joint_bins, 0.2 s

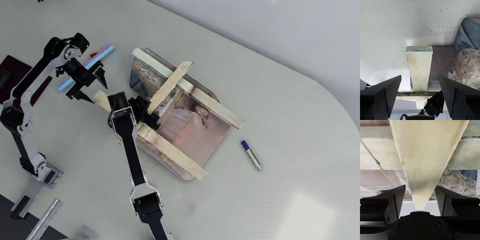R joints 49 121 107 -49 32 47, 404 23 184, 64 -7 -76, 11 99 0, 57. L joints 3 112 105 -89 32 102, 348 212 213, -7 -52 -85, 99 -14 0, 69. Camera 119 -276 1290, 26 16 -95, 50 -86 -1

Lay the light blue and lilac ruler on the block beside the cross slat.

130 128 149 107 129 130 167 128 128 128 128 128 128 203
